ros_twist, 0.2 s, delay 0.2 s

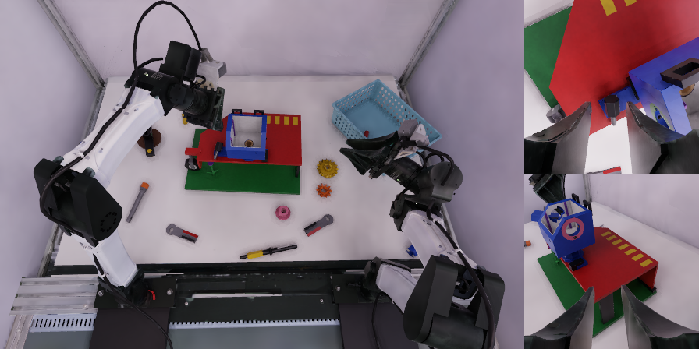R 291 -233 253, 61 78 13, 79 -61 -1, 25. L 399 100 206, 43 -40 -81, -46 -87 19, 31. Camera -89 -10 837, 47 -2 -88, -2 -100 1

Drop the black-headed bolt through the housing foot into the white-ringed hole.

right_twist: {linear: {x: 0.000, y: 0.000, z: 0.000}, angular: {x: 0.00, y: 0.00, z: 0.00}}
right_gripper: {position: 0.025}
left_twist: {linear: {x: -0.010, y: -0.009, z: -0.034}, angular: {x: 0.03, y: 0.16, z: -0.01}}
left_gripper: {position: 0.030}
